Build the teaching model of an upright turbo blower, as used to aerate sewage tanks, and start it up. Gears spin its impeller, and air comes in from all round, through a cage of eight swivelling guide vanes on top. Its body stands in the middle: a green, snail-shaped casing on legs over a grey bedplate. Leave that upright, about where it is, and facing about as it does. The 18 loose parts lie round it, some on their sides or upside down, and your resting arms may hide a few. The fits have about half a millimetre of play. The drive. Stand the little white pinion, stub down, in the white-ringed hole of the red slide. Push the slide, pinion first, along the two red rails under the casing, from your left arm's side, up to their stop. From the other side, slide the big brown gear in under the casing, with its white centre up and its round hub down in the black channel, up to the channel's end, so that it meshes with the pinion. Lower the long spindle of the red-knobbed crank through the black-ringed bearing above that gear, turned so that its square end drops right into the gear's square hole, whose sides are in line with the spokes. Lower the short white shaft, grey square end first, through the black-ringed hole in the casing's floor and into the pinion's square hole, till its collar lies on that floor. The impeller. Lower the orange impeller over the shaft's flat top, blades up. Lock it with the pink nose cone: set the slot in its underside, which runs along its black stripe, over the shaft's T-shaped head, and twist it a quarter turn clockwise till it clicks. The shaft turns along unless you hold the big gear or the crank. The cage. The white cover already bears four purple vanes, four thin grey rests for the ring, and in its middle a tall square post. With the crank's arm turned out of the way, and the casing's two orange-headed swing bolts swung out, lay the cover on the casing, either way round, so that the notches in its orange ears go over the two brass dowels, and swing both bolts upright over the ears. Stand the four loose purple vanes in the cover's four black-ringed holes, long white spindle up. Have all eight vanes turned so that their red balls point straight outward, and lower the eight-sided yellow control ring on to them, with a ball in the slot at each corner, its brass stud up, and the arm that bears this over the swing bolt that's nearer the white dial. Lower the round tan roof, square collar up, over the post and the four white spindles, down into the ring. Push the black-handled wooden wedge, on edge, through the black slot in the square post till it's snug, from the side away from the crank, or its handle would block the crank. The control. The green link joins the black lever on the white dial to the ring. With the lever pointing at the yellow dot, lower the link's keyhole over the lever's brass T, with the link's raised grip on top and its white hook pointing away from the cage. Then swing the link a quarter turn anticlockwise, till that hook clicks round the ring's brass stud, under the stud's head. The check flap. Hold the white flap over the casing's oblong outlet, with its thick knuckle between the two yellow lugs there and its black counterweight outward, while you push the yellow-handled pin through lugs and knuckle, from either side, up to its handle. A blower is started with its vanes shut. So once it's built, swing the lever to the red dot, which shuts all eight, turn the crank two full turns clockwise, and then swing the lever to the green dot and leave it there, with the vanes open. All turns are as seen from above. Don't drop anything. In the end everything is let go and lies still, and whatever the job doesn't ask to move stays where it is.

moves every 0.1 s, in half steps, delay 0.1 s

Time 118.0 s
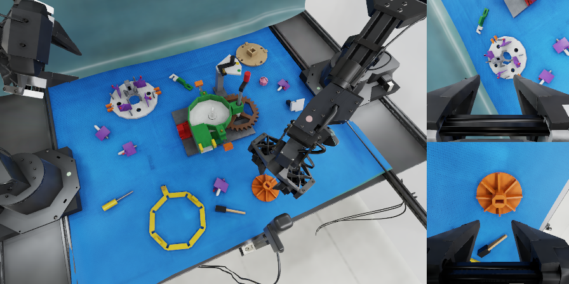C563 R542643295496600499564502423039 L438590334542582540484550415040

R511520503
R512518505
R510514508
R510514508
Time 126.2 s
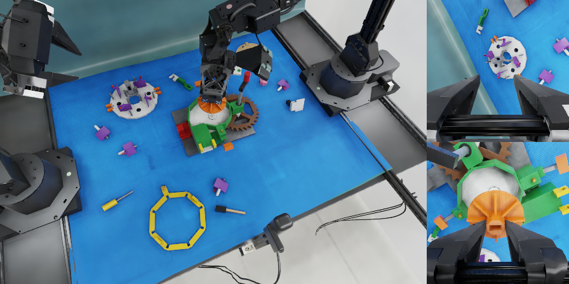C563 R505627345497600501489500401021 L438590334542582540484550415040

R504532507
R504534507501502496490
R504536507500502494490
R505538505502502493490
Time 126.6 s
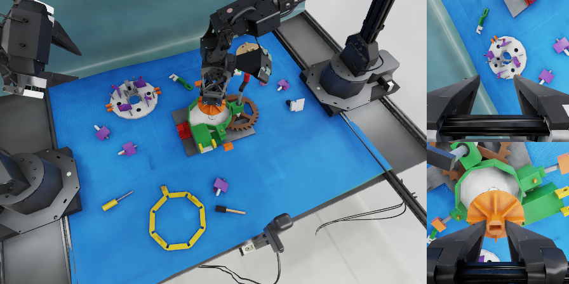C563 R505629344495600500489500401021 L438590334542582540484550415040

R506536507502502493490
R506530507502502493490
R504526507502502493490
R504524507503502495490
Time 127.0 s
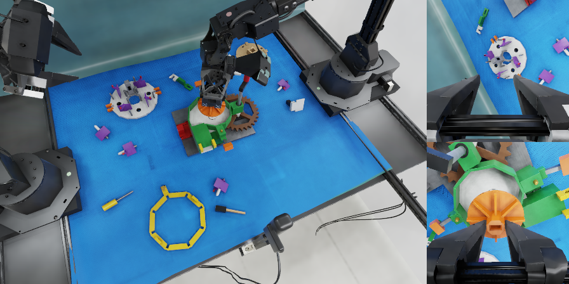C563 R505631344495600500489500401021 L438590334542582540484550415040

R504522505
R505524505500502494490
R504518505
R503510503
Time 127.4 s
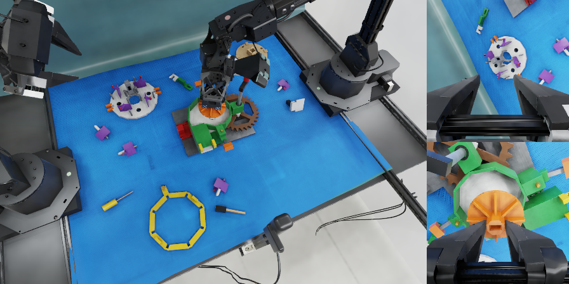C563 R506633345497600501488500401021 L438590334542582540484550415040

R501506504
R502504501
hold
hold
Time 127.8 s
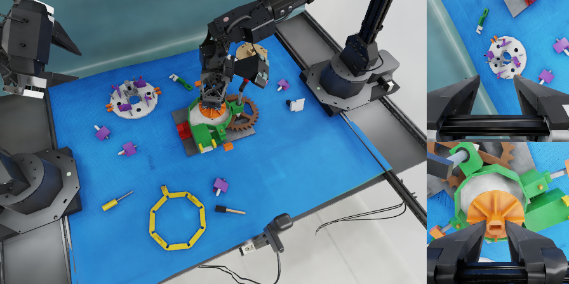C563 R506634345498600501488500401021 L438590334542582540484550415040

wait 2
R500502500
R500506500
R500508500
R500510500
R500510500
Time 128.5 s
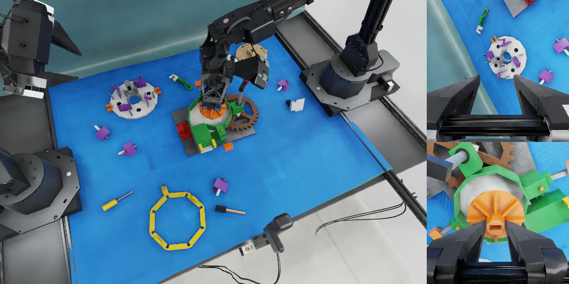C563 R506635345498600500488500401021 L438590334542582540484550415040

R500512500
R500512500
R500510500
R500506500
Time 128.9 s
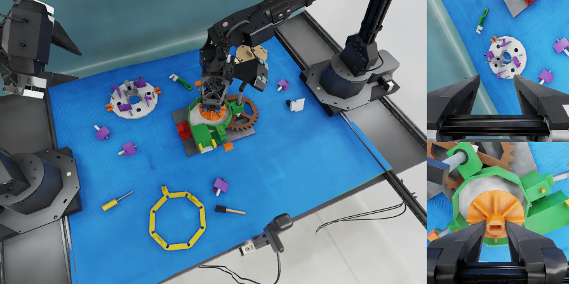C563 R506637345498600500488500401021 L438590334542582540484550415040

hold
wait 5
R500502500
R500512500
R500522500
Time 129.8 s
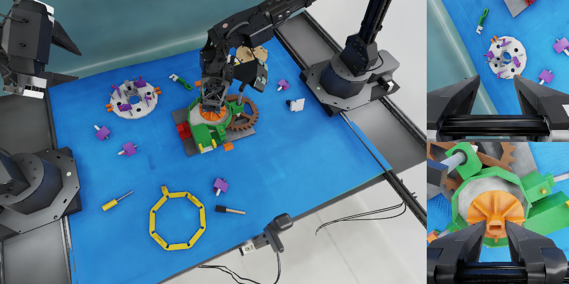C563 R506638345498600500487500401021 L438590334542582540484550415040

R500518500
R500516500
R500516500
R500516500
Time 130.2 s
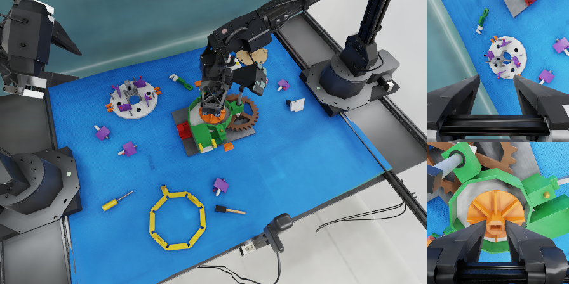C563 R506641345498600500487500401021 L438590334542582540484550415040

R500516500
R500518500
R500518500
R500512500
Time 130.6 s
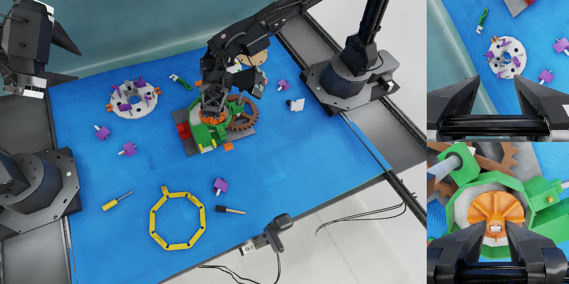C563 R506644345498600500487500401021 L438590334542582540484550415040

R500506500
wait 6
R500500500
R500500500500498500526
R500500500500498500526
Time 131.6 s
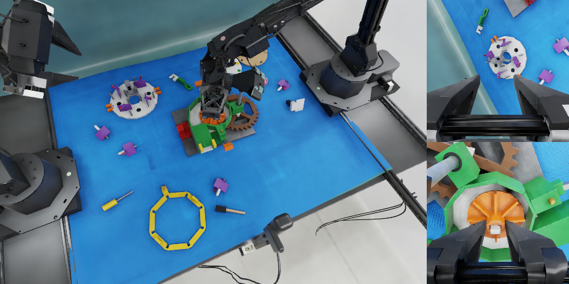C563 R506645345498600500488500401023 L438590334542582540484550415040

R499500498500500500521
R498496501500500500505
R498496501
R498496499
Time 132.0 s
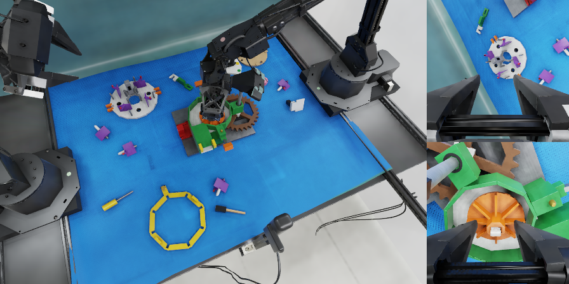C563 R506646345499600501488500401046 L438590334542582540484550415040

R497496497
R496496499
R498496499
R498496499
R496496499
R496496499
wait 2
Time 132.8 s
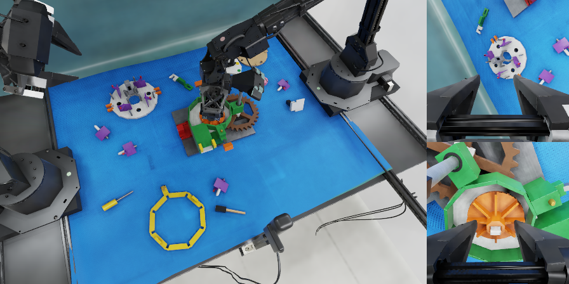C563 R506645345499600501488500401046 L438590334542582540484550415040

hold
R500476500
R500452500
R506420515501510502500
R508394531499518502500
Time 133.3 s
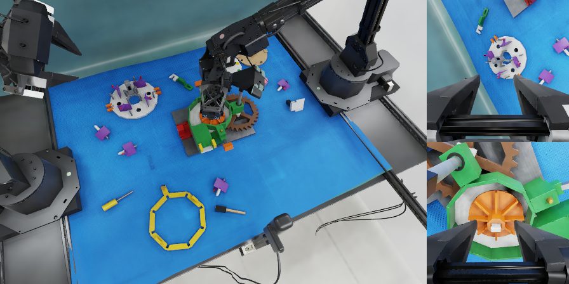C563 R506642346500600501488501401046 L438590334542582540484550415040

R521398554499532504500
R534416572499542504500
R546442577501544502500
R554466574500542500500
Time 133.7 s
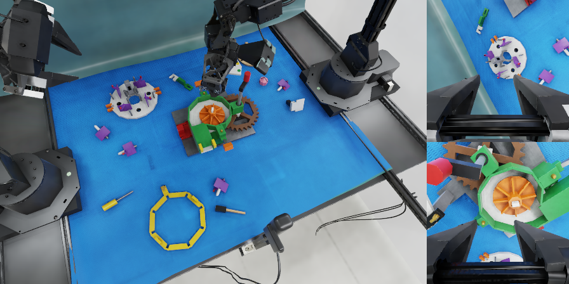C563 R509627354498600500469500405046 L438590334542582540484550415040

R543484552501530498500
R546494547501532498500
R554500552499536498500
R543500542500528500500
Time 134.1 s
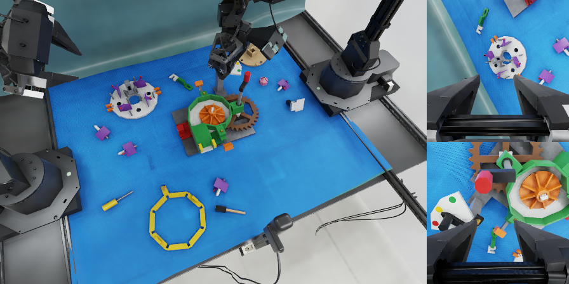C563 R515623364499600501449500414046 L438590334542582540484550415040

R545506544500530500500
R554514547499536498500
R545514537501528498500
R550520538501530498500
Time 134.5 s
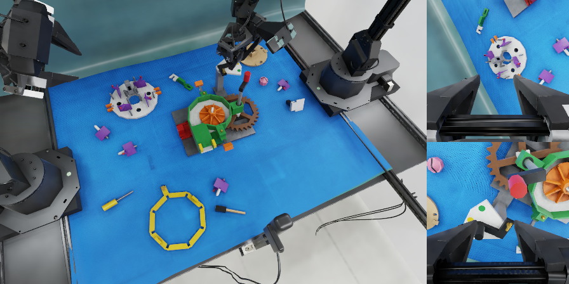C563 R522624373499600501433500426046 L438590334542582540484550415040

R556528538499536498500
R548524532499528498500
R551532534499530498500
R557542532499532498500
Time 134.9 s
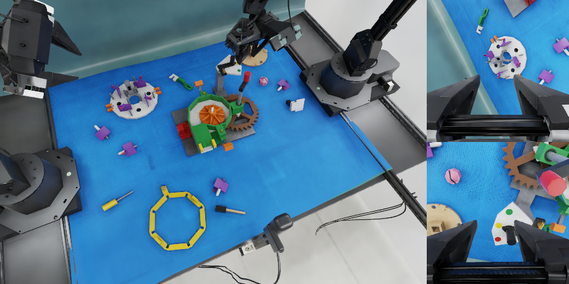C563 R529627379499600501421500439046 L438590334542582540484550415040

R551540527499530498500
R552548523499528498500
R556556522499530498500
R558560521499530496500
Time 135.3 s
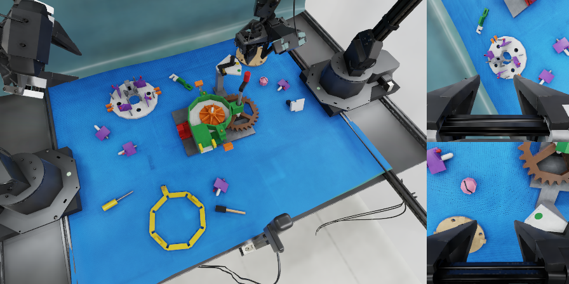C563 R536633385499600501411500454046 L438590334542582540484550415040

R541542514501520496500
R531540506501512496500
R528544503499508498500
R528546503499508498500
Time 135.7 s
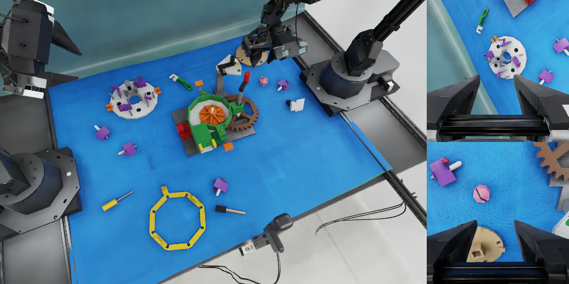C563 R542639387499600501406500465046 L438590334542582540484550415040

R526542503499508496500
R525538501498506494500
R523536502498506494500
R523532500498506494500
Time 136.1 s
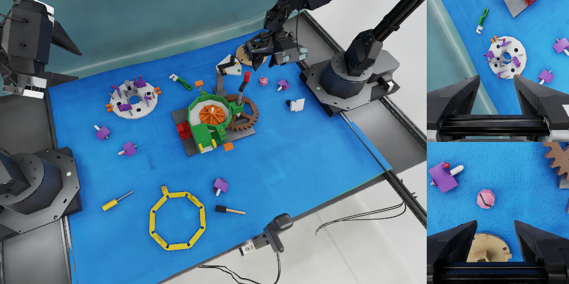C563 R544644388498600501405498468046 L438590334542582540484550415040

R523530500500506494500
R522530498500506494500
R521530500500504494500
R518526499498502494500
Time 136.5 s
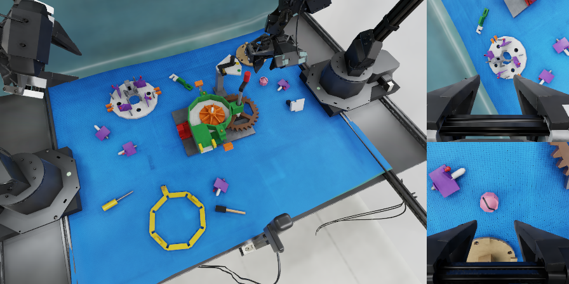C563 R545647389498600502404498471046 L438590334542582540484550415040

R518520497498500494500
R516516498498502494500
R516516498498500494500
R516514498498500494500
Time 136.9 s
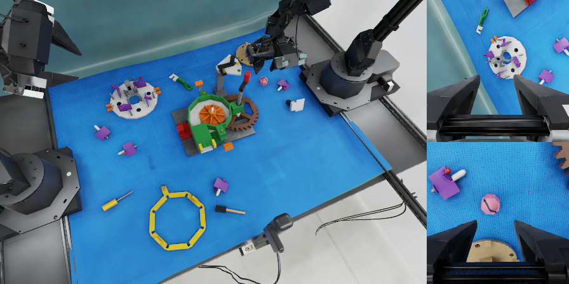C563 R545648389498600501404498471046 L438590334542582540484550415040

R516514498500500494500
R512510499
R506506498
R503504497
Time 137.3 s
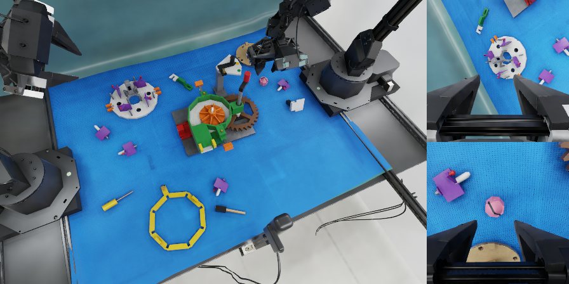C563 R547649389500600501404500471046 L438590334542582540484550415040

hold
hold
hold
hold
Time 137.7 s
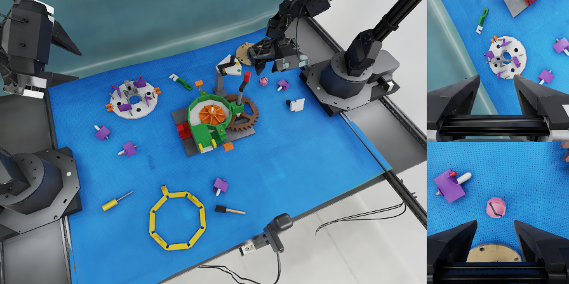C563 R547650389500600502404501472046 L438590334542582540484550415040

R499524498500512500500
R501548498500522500500
R499540498498518501500
R499534498498508501500
R499534498
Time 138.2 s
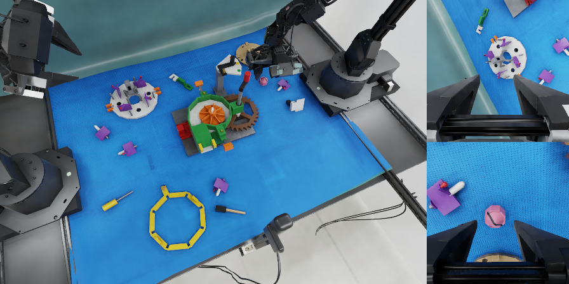C563 R547656388501600501402501480046 L438590334542582540484550415040

R500526500
R500516500
R500510500
R500506500
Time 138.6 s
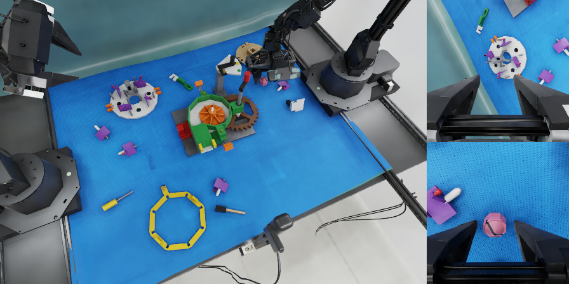C563 R547660388501600501402501481046 L438590334542582540484550415040

hold
hold
hold
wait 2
R501500502500500500460
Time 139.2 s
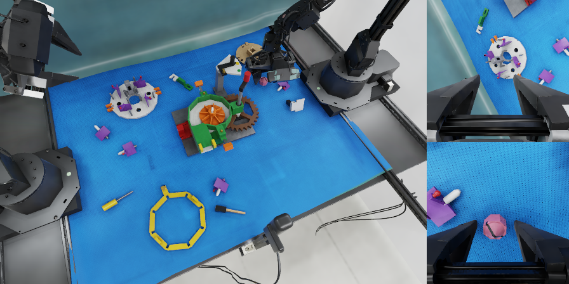C563 R547660388501600501402501481046 L438590334542582540484550415040

R500500500500500500460
R500500500500500500466
R500500500500500500474
R500500500500500500474
